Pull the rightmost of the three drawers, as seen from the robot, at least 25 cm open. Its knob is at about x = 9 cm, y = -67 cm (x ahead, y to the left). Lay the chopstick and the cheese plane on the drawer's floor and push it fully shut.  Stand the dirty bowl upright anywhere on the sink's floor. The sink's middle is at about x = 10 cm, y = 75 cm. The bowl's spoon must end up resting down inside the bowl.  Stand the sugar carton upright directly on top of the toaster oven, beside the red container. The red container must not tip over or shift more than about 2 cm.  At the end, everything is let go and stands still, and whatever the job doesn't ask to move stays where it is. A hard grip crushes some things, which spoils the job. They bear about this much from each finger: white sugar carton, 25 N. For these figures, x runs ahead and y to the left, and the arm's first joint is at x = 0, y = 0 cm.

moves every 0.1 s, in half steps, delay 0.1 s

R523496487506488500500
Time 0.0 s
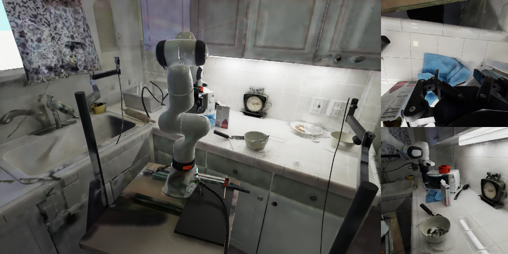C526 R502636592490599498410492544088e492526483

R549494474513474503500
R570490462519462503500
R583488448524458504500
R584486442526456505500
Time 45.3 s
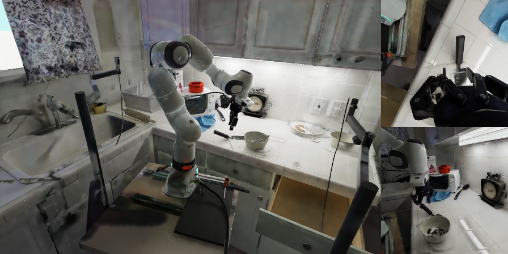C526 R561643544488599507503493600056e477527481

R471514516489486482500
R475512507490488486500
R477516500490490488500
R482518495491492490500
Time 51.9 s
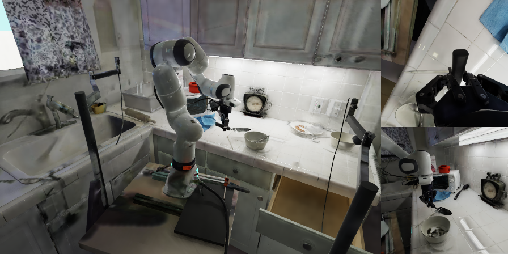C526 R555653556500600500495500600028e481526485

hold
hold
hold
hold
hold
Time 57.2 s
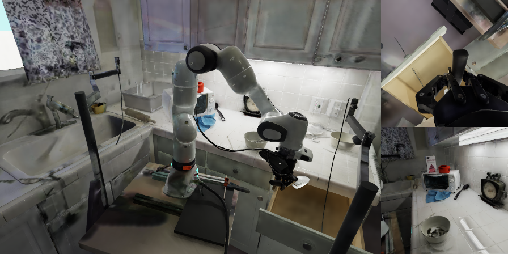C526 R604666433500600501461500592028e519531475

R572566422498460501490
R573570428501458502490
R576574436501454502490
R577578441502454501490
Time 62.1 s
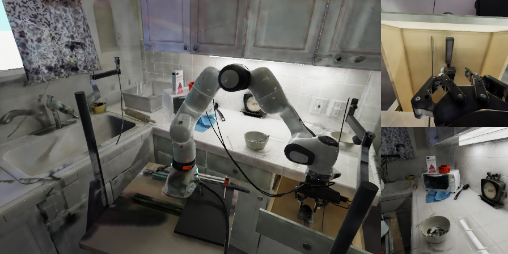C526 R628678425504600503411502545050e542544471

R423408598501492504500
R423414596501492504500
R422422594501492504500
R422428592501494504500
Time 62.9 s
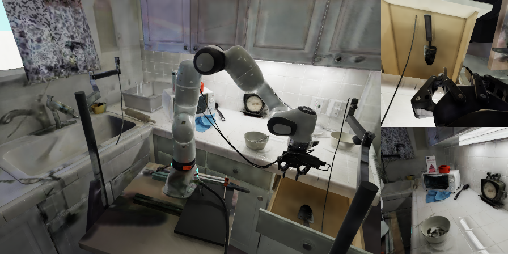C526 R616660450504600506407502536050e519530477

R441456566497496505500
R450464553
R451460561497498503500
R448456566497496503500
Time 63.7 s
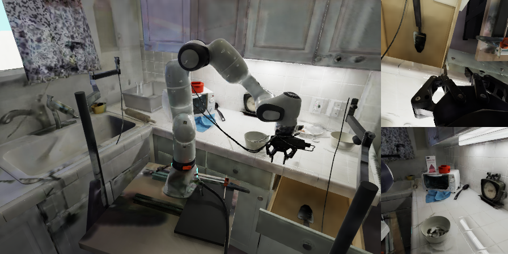C526 R607651467503600507404501529050e503526478

R451464555495498504500
R448462560495498504500
R455470546495500504500
R453466554495498504478
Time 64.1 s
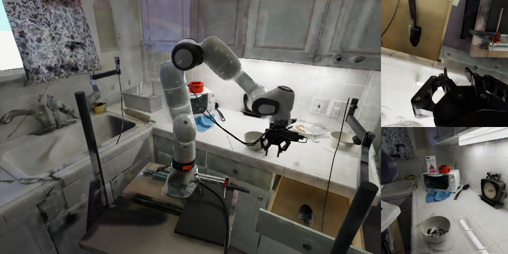C526 R601646477502600507403500525049e495526479

R449464557493498504478
R458472543493498504481
R454470552493498504490
R451470557493498504500
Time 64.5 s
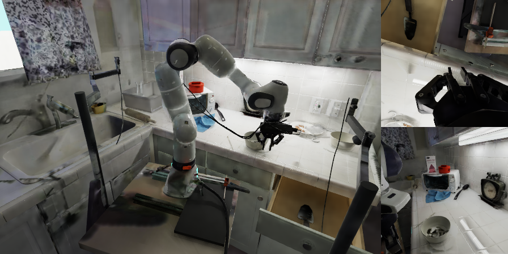C526 R598643485501600506402499522028e489526479

R446468567493496504500
R442466574490496503500
R440468577490496503500
R440470575490496503500
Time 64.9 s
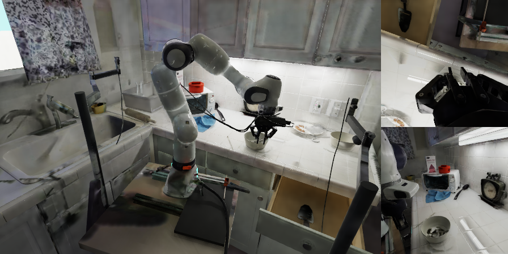C526 R592640497499600505402498518028e484526479

R441476572492496502500
R441480572492496502500
R441484572492496502500
R442488576494496502500
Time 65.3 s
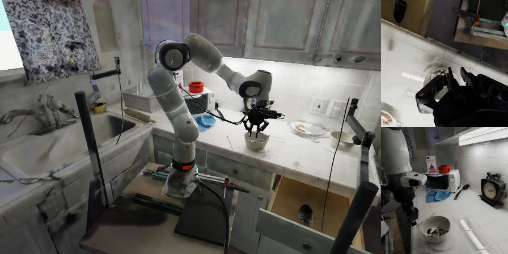C526 R584637510498600501401497512028e479527478

R443494578494496502500
R441500579496496501500
R442508576496496501500
R442512574498494501500
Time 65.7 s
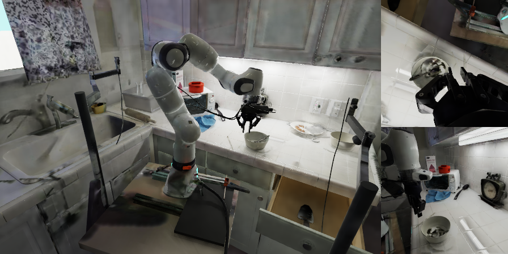C526 R577638523497600500400497506028e477527478

R445520573498494499500
R447524573499496498500
R452532573499496496500
R456540572501496496500
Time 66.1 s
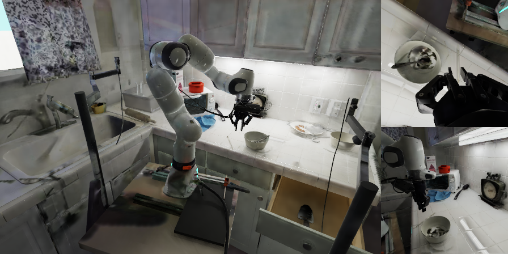C526 R570641532497600499400497501028e477527478

R471532552
R475536544501500498500
R480536539501500498500
R480536539
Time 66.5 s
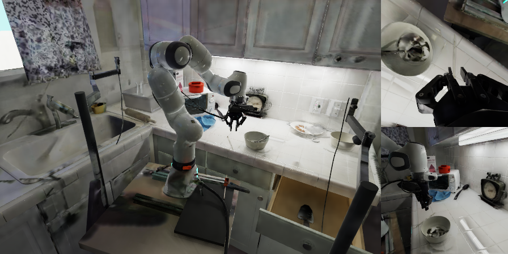C526 R565647540498600500400498496028e479527479

R484528531499502498500
R487526527
R489524522499502498500
R493524519
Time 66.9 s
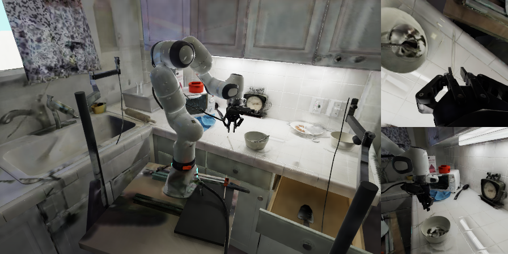C526 R563651543498600500400498495028e481526481

R492524517
R492522515
R492520515501504498500
R492518515
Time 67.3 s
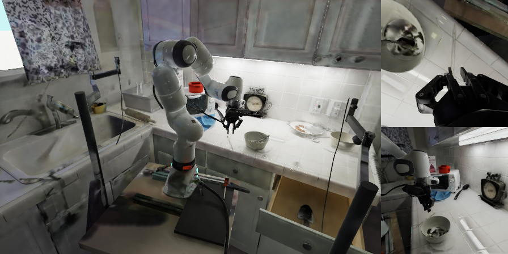C526 R563654544499600500400499494028e483526482

R492518515
R493512512
R494508510
R494504510
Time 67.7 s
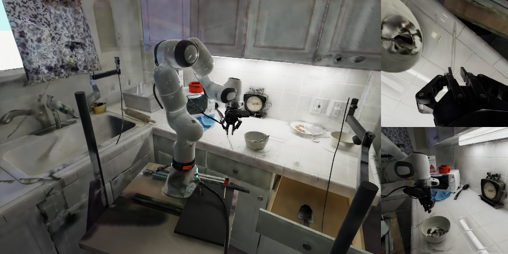C526 R562656545499600500400499493028e485526483

R496500509
R496500507
R496500507
R496500507
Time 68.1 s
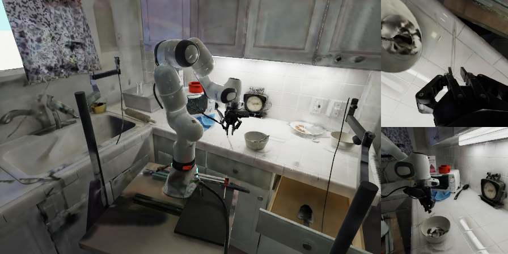C526 R562656546499600500400499494028e485526483

R497500505
hold
hold
hold
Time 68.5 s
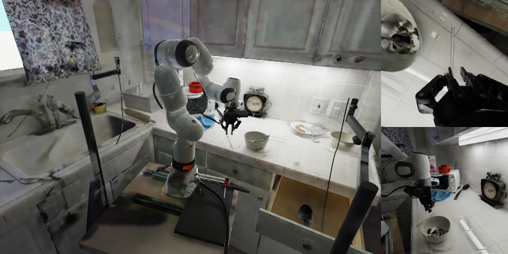C526 R561656546499600500400500496028e485526483

hold
R501516502500496500500
R500532508500494500500
R501548510498492501500
R500558508498492501500
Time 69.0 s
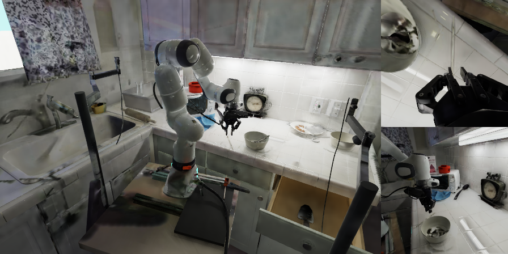C526 R561659547500600501400500495028e487526484

R502554506498494501500
R502546501498494501500
R504530501
R504518499
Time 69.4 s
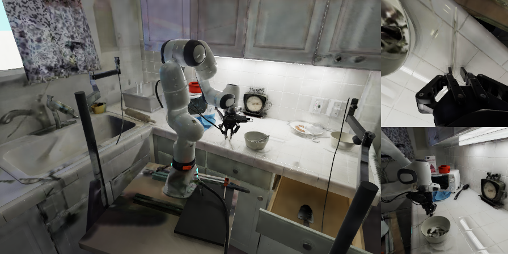C526 R561666548499600501400499494028e493526488

R506508498
R504506499
R503506497498496499472
R503506497498496499472
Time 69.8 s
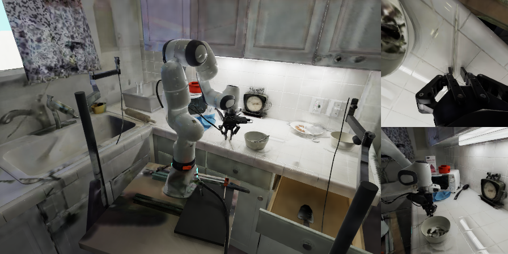C526 R561667548500600501400500494022e494526488

R503506497498496499474
R501506496496496501483
R500500500500500500500
R500500500500500500504
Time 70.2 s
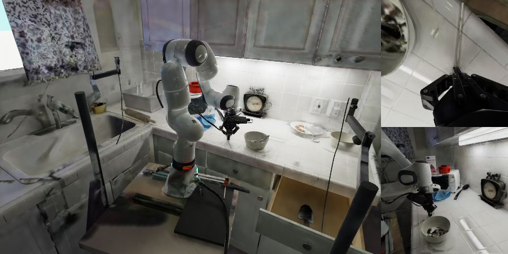C526 R561667549500600501400500494004e494526488

hold
hold
hold
hold
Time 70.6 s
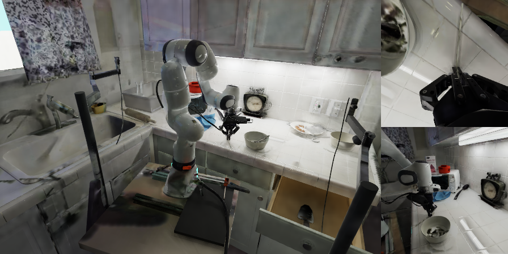C526 R561667549500600502400500494007e494526488

R500500500500500500492
R500500500500500500492
R500500500500500500494
hold
hold
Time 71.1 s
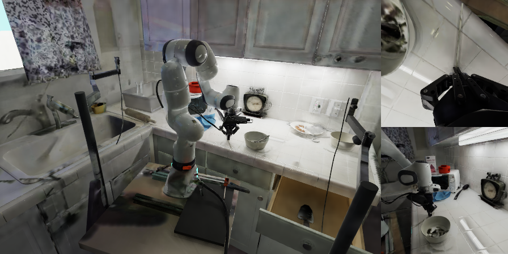C526 R561666549500600502400500494004e492526487

R500496500
R500488500
R500478500
R500430500
R500382500
R499388498
R498412499
R492450494
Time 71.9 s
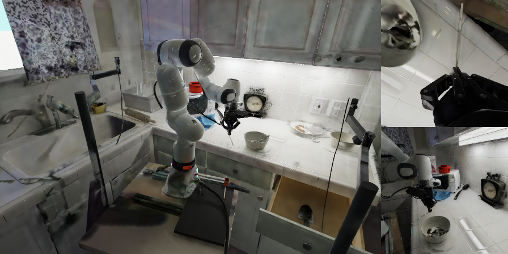C526 R563654549501600501400501494004e487526484

R490478492
R492492492
R492494494
R495494495
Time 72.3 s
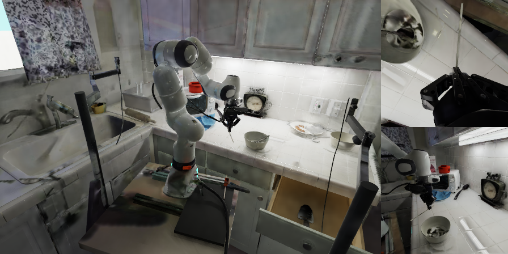C526 R562653549501600501400501494004e484526482

R498492499
R500492500
R500494500
R501496502
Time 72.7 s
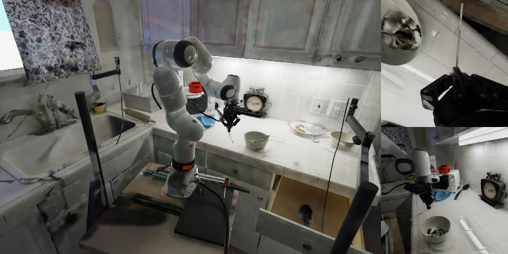C526 R561652548500600501400500495004e483526481

hold
hold
hold
hold
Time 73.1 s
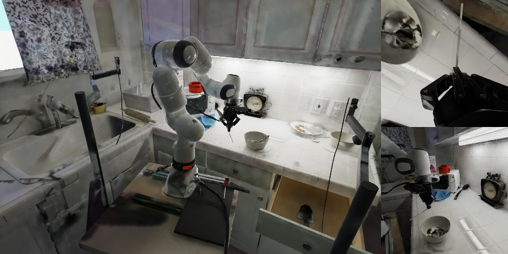C526 R561651549500600502400500494004e483526481

R518482476500506500497
R536464451500512500497
R549450430500516500497
R556444418499516498497
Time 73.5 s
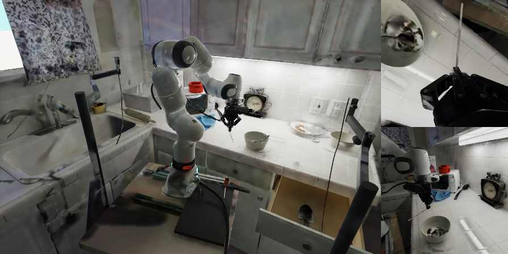C526 R564649545499600502400499498004e481526479

R546456433497512497497
R543462430495512497497
R543468424495514497497
R536476436495510497497
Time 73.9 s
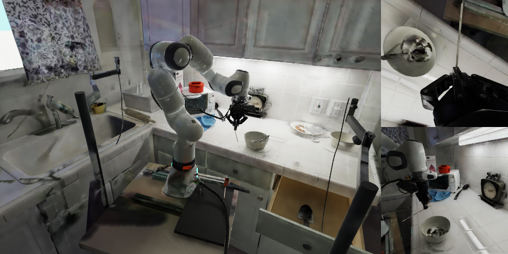C526 R570642535498600504400498506004e478527476

R542478426495512495497
R542478420493512496497
R535484432493510496497
R538486425493512498497
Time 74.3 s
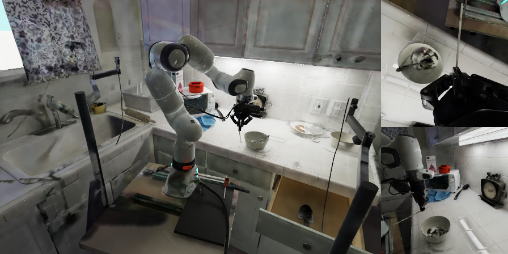C526 R574639527499600504401498511004e476527475

R540488419493512498497
R544492405493514498497
R546494396493514498497
R545500392493516498497
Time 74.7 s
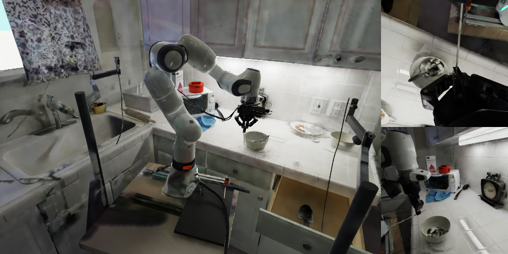C526 R579638516499600504402498518004e475528475

R545504392493514498497
R544512395493514498497
R544518397493514498497
R547526398493514498497
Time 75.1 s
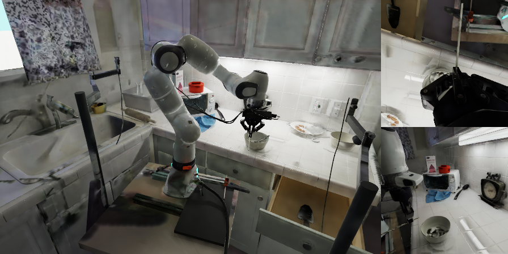C526 R584638501499600504404498526004e477527474

R551534399491512498497
R553542400491512498497
R556546402491512498497
R556550404491512498497
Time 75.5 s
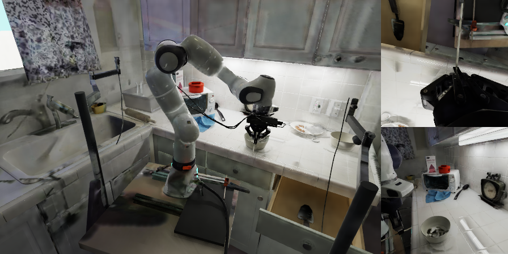C526 R588643488499600504405497533004e481527475

R558554403491510498497
R559558405491510498497
R559560407491510498497
R562564408491510498497
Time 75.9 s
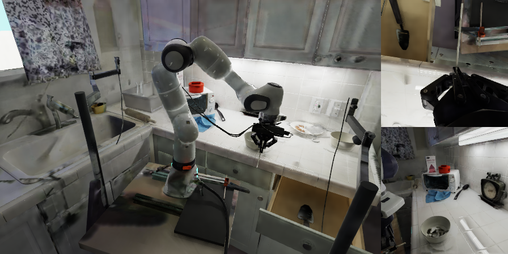C526 R594649477499600504408498538004e491526476

R563566412491508498497
R566568415493508498497
R568570421493508498497
R571574426496510499497
